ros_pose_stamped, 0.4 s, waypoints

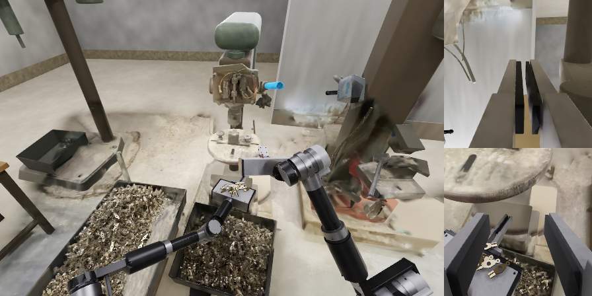R 684 -125 564, 80 3 -59, 4 -100 0, 32. L 792 -97 385, 90 -42 -12, 42 91 -1, 3. Base. Camera 140 0 1038, 80 0 -60, 0 -100 0
right_pose: {position: {x: 0.6842, y: -0.1253, z: 0.5644}, orientation: {x: -0.893, y: -0.018, z: -0.450, w: 0.008}}
right_gripper: {position: 0.0324}
left_pose: {position: {x: 0.7915, y: -0.0969, z: 0.3855}, orientation: {x: 0.159, y: 0.731, z: -0.146, w: 0.648}}
left_gripper: {position: 0.0026}
base: {forward: 0.0000, left: 0.0000, turn_left: 0.000}

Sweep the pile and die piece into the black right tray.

right_pose: {position: {x: 0.6610, y: -0.1950, z: 0.5691}, orientation: {x: -0.893, y: -0.011, z: -0.450, w: 0.005}}
right_gripper: {position: 0.0322}
left_pose: {position: {x: 0.7225, y: -0.1147, z: 0.2975}, orientation: {x: 0.204, y: 0.725, z: -0.175, w: 0.634}}
left_gripper: {position: 0.0020}
